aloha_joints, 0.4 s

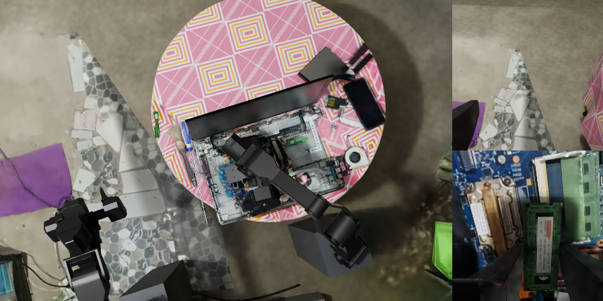R joints 32 111 84 -64 0 -54, 302 -121 61, -1 -1 -100, 100 -6 -1, 22. L joints 1 70 74 -43 0 -1, 356 318 278, 77 2 -64, 3 -100 1, 86. Camera 227 -12 1511, 11 -3 -99, -31 -95 0
[0.023, 1.223, 1.287, -0.754, 0.006, -0.011, 1.00, 0.561, 1.930, 1.474, -1.125, 0.000, -0.950, 0.25]

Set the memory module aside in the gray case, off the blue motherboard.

[0.023, 1.223, 1.287, -0.754, 0.006, -0.011, 1.00, 0.376, 1.672, 1.134, -1.043, -0.002, -0.509, 0.19]
